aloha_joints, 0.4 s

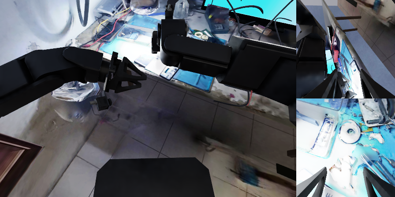R joints -61 15 79 -92 -42 -76 72, 649 -53 28, 61 -5 -79, -6 -100 2, 63. L joints 46 -47 -61 115 -44 -25 36, 454 43 73, -1 -92 -40, 5 40 -92, 40. Torso joints 180. Base. Camera 219 23 374, 51 -1 -86, -2 -100 0
[0.811, -0.821, -1.073, 2.014, -0.761, -0.432, 0.633, 0.40, -1.061, 0.254, 1.375, -1.603, -0.735, -1.328, 1.264, 0.63, 0.180, 0.000, 0.000, 0.000]

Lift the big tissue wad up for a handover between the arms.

[0.811, -0.821, -1.073, 2.014, -0.761, -0.432, 0.633, 0.40, -1.051, 0.248, 1.364, -1.595, -0.735, -1.335, 1.252, 0.64, 0.180, 0.000, 0.000, 0.000]
